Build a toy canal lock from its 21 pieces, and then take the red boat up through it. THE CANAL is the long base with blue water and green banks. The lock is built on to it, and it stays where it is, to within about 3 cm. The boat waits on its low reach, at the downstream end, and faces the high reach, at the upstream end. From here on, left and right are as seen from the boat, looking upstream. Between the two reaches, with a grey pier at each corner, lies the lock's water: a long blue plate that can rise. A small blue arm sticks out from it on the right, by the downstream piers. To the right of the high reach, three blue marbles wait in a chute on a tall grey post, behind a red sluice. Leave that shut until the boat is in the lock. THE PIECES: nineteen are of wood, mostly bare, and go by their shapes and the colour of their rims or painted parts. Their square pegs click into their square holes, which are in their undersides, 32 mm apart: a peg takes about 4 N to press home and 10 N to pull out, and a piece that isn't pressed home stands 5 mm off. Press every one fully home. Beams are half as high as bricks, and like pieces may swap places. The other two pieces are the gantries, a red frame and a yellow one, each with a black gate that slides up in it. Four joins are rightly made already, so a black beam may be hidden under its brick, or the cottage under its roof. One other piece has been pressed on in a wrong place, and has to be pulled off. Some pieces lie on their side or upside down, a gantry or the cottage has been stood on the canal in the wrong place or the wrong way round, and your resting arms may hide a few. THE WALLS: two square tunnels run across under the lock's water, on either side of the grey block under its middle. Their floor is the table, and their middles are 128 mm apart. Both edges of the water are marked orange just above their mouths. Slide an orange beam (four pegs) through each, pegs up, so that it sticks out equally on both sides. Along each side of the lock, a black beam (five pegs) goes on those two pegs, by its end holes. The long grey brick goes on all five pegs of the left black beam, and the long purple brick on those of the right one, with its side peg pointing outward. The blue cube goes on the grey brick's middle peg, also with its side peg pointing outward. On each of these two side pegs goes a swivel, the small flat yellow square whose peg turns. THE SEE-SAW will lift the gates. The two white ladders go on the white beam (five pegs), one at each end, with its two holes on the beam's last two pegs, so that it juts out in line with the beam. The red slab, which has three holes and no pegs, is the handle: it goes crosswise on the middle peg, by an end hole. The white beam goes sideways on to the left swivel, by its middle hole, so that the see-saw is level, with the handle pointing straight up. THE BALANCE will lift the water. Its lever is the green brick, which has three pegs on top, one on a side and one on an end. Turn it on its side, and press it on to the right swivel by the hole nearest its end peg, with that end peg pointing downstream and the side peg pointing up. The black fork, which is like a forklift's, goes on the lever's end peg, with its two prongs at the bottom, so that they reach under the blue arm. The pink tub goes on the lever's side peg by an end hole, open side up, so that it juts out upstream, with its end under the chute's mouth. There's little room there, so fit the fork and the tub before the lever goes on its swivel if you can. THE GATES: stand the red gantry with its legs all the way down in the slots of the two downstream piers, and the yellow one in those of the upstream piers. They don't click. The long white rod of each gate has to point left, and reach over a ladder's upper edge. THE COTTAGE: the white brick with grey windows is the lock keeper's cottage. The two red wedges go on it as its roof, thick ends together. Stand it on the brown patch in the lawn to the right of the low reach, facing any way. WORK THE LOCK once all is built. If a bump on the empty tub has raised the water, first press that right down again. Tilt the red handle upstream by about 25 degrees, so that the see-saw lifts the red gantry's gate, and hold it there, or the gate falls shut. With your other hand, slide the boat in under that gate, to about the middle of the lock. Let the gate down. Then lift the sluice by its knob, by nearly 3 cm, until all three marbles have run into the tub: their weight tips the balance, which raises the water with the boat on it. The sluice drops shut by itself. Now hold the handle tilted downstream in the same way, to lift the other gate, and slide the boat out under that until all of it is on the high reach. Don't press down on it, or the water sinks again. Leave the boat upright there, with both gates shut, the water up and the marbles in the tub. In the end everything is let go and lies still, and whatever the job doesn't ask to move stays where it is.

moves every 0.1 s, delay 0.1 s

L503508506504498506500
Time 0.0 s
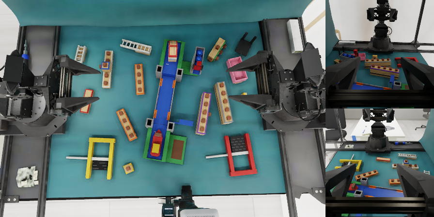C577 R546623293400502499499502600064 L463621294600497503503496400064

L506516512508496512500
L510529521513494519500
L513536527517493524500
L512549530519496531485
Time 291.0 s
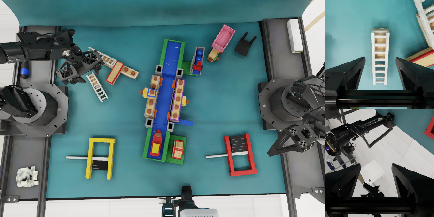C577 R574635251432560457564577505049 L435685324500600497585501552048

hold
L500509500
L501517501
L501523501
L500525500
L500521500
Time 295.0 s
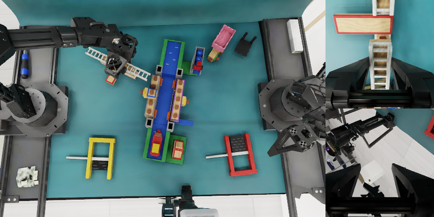C577 R574635251432560457564577505049 L470685333501600499545501590031

L500514500
L499508499
L499503499
L499502499
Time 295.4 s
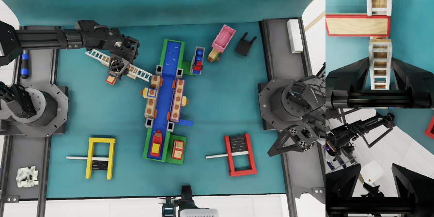C577 R574635251432560457564577505049 L470687333501600499545500590031

hold
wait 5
L500504500
L500508500
L500506500
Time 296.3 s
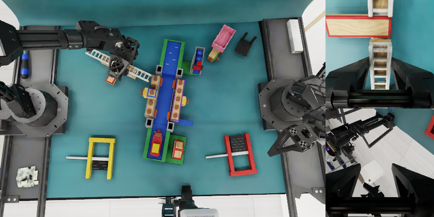C577 R574635251432560457564577505049 L470689333500600499544501590031

L500503499
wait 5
L500501501
L501502500
L500503500
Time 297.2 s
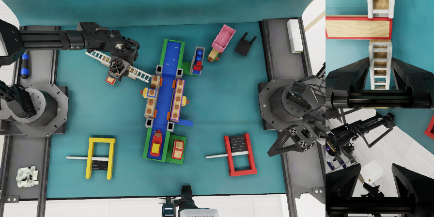C577 R574635251432560457564577505049 L470690333500600499544501590031

L500502500
L500502500
L499502500
L499502499499500501490
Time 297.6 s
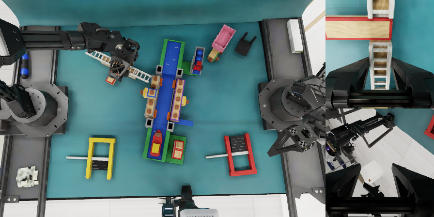C577 R574635251432560457564577505049 L470691333500600499544501590031

L499502499
hold
hold
hold
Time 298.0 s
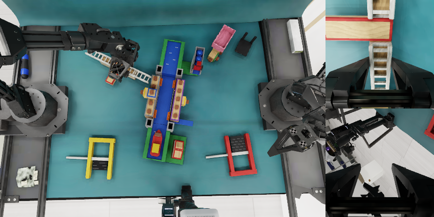C577 R574635251432560457564577505049 L470692333500600498544502590031

L499503500
L499506499
L498508499499500501490
L496512498499500502490
L495513498499500503490
L494514497498500503490
L493514497498500504490
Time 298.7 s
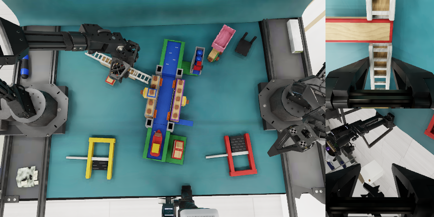C577 R574635251432560457564577505049 L470693332499600498544502590031

L493515497498500504490
L493515497498500504490
L494514497498500503490
L497507499499500501490
L501500501500500500490
hold
L499502500
L500503500
L500503500
L500502500
L500503500
L500502500
L500502500
L500501500500500500520
L500500500500500500520
L500495500500500500515
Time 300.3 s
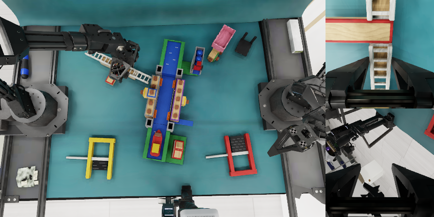C577 R574635251432560457564577505049 L469693332499600498544502590046

L501488500
L502478501
L504469502
L506466503502500497500
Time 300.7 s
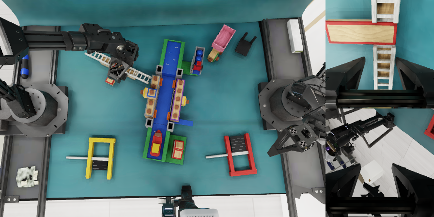C577 R574635251432560457564577505049 L468690332496600496544505590048

L506468503502500497500
L506476503502500497500
L506484503502500497500
L506488503502500497500
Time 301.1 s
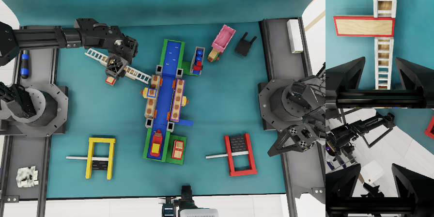C577 R574635251432560457564577505049 L468684332496600497544505589048

L505489503502500497500
L506489504502500496500
L505490503501500497500
L505493502
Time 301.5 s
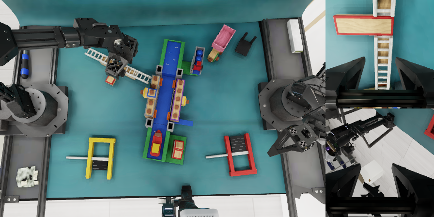C577 R574635251432560457564577505049 L469683332498600497544503590048

L503495502
L502497501
hold
hold
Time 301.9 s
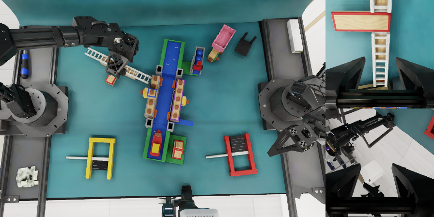C577 R574635251432560457564577505049 L470682332499600498544503590048

hold
L506493493500504495500
L513485487499510491500
L522481474499516486500
L527483464499520484500
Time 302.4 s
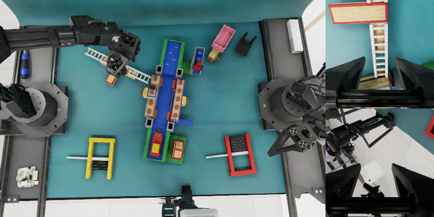C577 R574635251432560457564577505049 L474677329509600497553498585048

L532480452500524480500
L534476446501527478500
L531474443505528476500
L528474443510528474500
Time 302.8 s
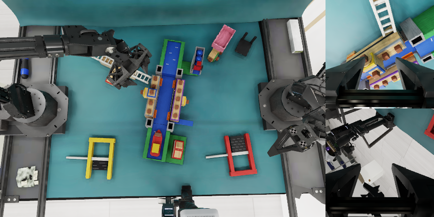C577 R574635251432560457564577505049 L487668312534594492575478563048

L522480445515528473500
L518485448519528472500
L516484451516525471500
L516481451512524470500
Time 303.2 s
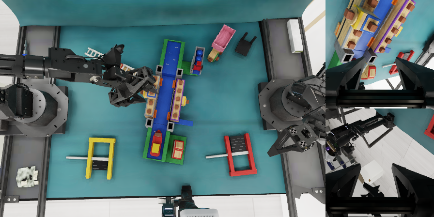C577 R574635251432560457564577505049 L496659294562578492576442528048

L515479465507516474500
L513480479504508478500
L511486494505500483500
L508493503507495486500
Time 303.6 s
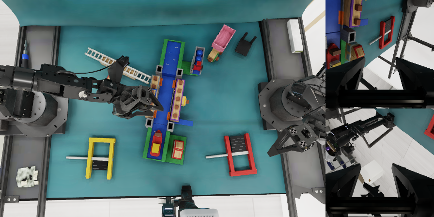C577 R574635251432560457564577505049 L502649284583555489556418511048

L503496510511493489500
L499496514513493492500
L495501517512492497500
L491507516508491502500
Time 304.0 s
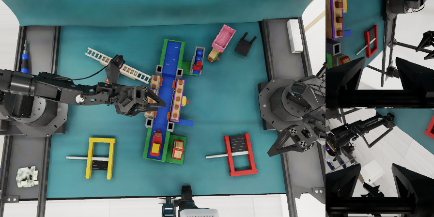C577 R574635251432560457564577505049 L502645288589547500547411501048

L486514519508489506500
L478521521510489512500
L471527522512489516500
L460541518513491524500
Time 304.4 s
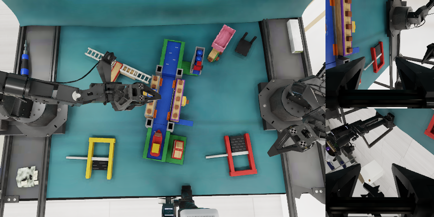C577 R574635251432560457564577505049 L497648295583553517554416494048

L452552515513493529500
L447561513515495531500
L445564513517496531500
L442563517522498530500
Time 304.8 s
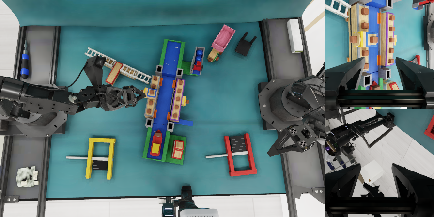C577 R574635251432560457564577505049 L481664300562571533578439486048

L440561522527499529500
L438549529534502527500
L437539534538504525500
L446524534538507521500
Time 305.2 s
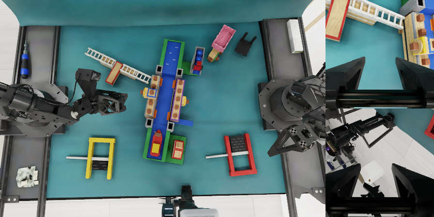C577 R574635251432560457564577505049 L462679308541570558591471471048

L456513534537509517500
L473510531527508512500
L486511527518506508500
L493513524509502506500
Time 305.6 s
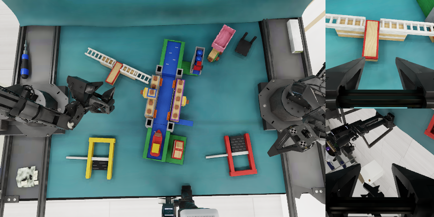C577 R574635251432560457564577505049 L454682317540553575590494456048

L495513523506500505500
L495513520504499504500
L495512518503500504500
L494509512502500504500
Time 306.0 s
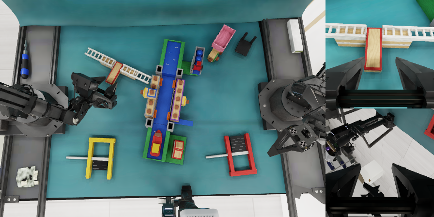C577 R574635251432560457564577505049 L456685321540551576590495456048

L492507509502499504500
L491506506502499504500
L491506505502499504500
L491506505502499504500
L491505505502499504500
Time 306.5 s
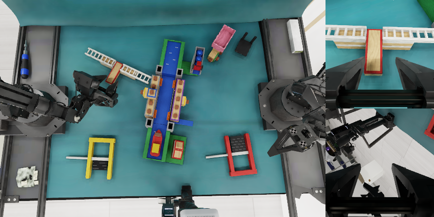C577 R574635251432560457564577505049 L456685322540552576590496456048

L492504505502499503500
L494502504
L496501502
L498501501
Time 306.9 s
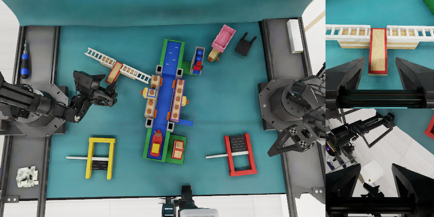C577 R574635251432560457564577505049 L454686323538552577590499456048

hold
hold
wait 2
L503504507501500500500
L505509514
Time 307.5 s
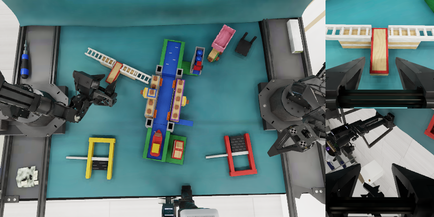C577 R574635251432560457564577505049 L454687325538551577590499456048

L507512519
L510512519
L512509515
L511508512
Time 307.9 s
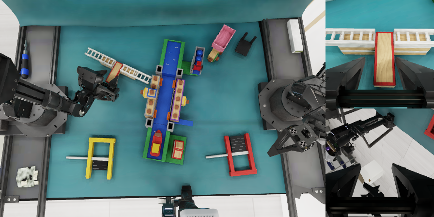C577 R574635251432560457564577505049 L455691331536551578590501457048

L509504506
L507501502
L506499499
L505499499
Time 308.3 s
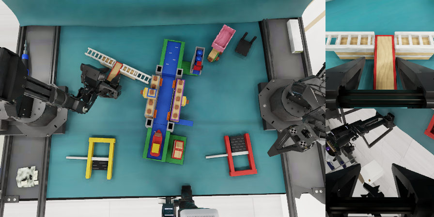C577 R574635251432560457564577505049 L457692332537551578590501457048

L505499499
L505499499
L504499499
hold
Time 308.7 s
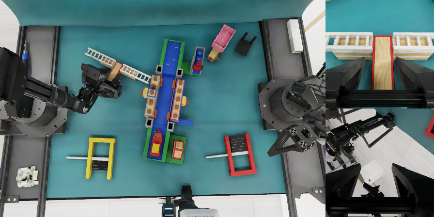C577 R574635251432560457564577505049 L458692332537551578590500457048

L501500500501500499467
L500500500501501499467
L501500499501501500479
L501499499500501500486
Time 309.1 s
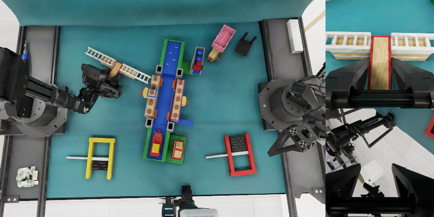C577 R574635251432560457564577505049 L458692332538550578590499457030

L499500499500500500486
L500499500500500500486
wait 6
L500491500
L500483500
L500482500
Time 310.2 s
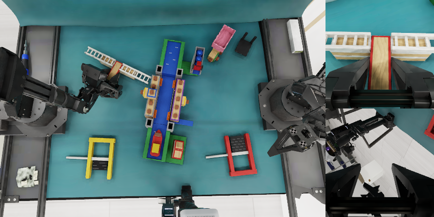C577 R574635251432560457564577505049 L458689332538550578590500456030

L498486500
L497490500
L498490501
L499488500
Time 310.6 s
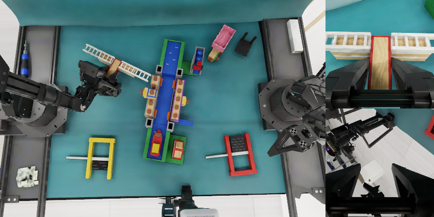C577 R574635251432560457564577505049 L458685332538550578590499457030

L500486500
L508483499493499492490
L517482498487499485490
L529480500479497476490
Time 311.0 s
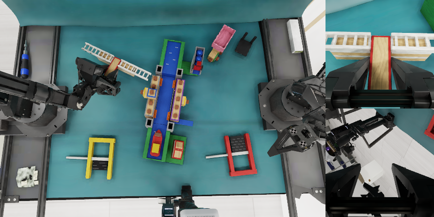C577 R574635251432560457564577505049 L460680331541553574590491457030

L537479501473496470490
L540474502469496468490
L540470502467496468490
L533467502465494470490
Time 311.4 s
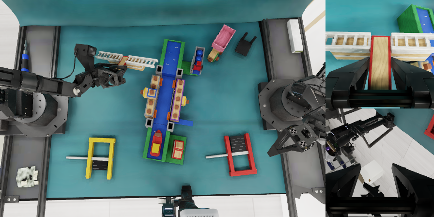C577 R574635251432560457564577505049 L472673332560560553578440480030

L526467502464494472490
L515472497462491477490
L506478493461490483490
L501484485459488488490
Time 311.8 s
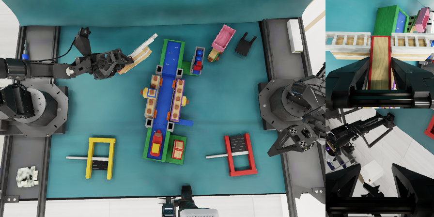C577 R574635251432560457564577505049 L475667330570563533561423518030

L499485479457486490490
L499494475458485496490
L500502473460485501490
L501509474462483506490
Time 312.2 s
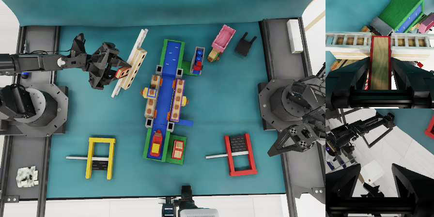C577 R574635251432560457564577505049 L473667320570571510546444569030

L501512475462480510490
L499514478466480514490
L497514479470481515490
L501510485478484513490
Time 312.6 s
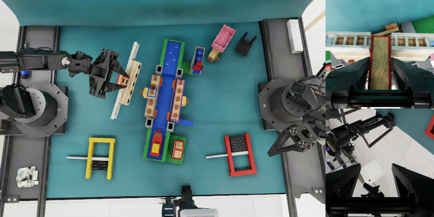C577 R574635251432560457564577505049 L470672311557582493525490596030

L505508488483487511490
L514504491491494507490
L522500494496498503490
L518499497
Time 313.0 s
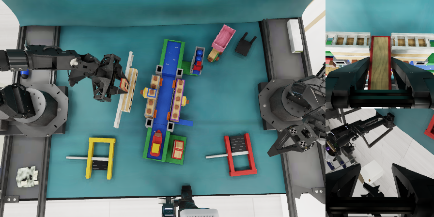C577 R574635251432560457564577505049 L473674308551585489518502598030

L511499499
L507499500
L506498500
L506498500
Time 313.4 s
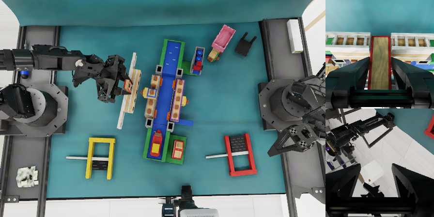C577 R574635251432560457564577505049 L475674308551585489518502598030

L504498499
hold
hold
hold
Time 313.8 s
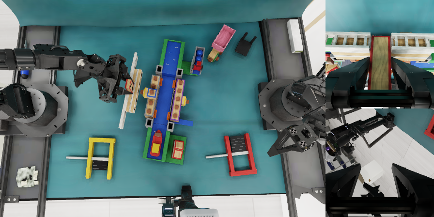C577 R574635251432560457564577505049 L476674308551585488518503598030

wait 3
L503500500
L505500499
L505499498
L503499499
hold
hold
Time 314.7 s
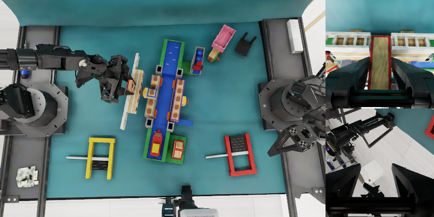C577 R574635251432560457564577505049 L477674307551585488518503598030

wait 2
L502499500
hold
L502500500
hold
L502500500
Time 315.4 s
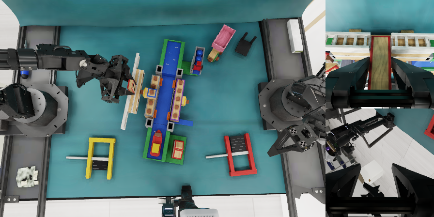C577 R574635251432560457564577505049 L477674307551585488518503598030

L502500500
L502500500
L502500499
L502500499
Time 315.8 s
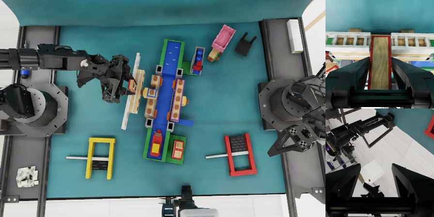C577 R574635251432560457564577505049 L478674307551585488518503598030

hold
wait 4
L502500499
L505500499
L506501497
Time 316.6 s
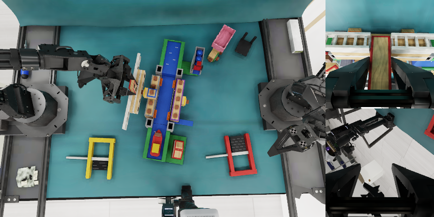C577 R574635251432560457564577505049 L479674307551585488518503598030

L505502497500501501490
L506502496
L506502495
L504501495
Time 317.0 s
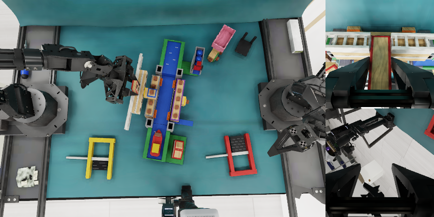C577 R574635251432560457564577505049 L480674307551585488518503598030

L505501494499501499490
L505501495
L505501495
L505501495
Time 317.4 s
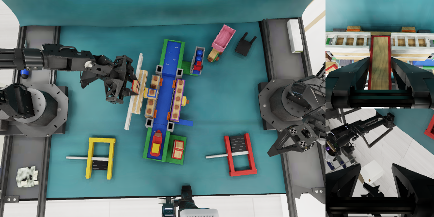C577 R574635251432560457564577505049 L481674307551585488518503598030

L505501495
L502500497500500500490
L500500500
hold
hold
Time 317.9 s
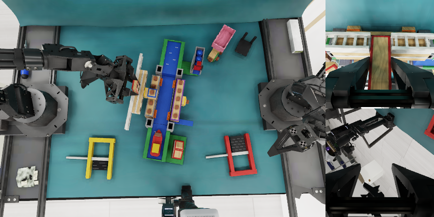C577 R574635251432560457564577505049 L481674307551585488518503598030

hold
hold
L500500500500500500520
L500500500500500500520
L497495500500500500514
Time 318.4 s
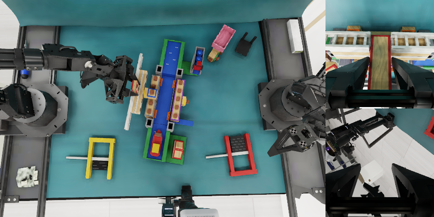C577 R574635251432560457564577505049 L481673307551585488518503598047

L494491501
L490482502
L486476504
L486476505
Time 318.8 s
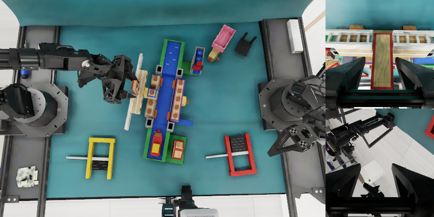C577 R574635251432560457564577505049 L478669306550586487519503598047

L488477508
L492486507
L496492506
L498496505
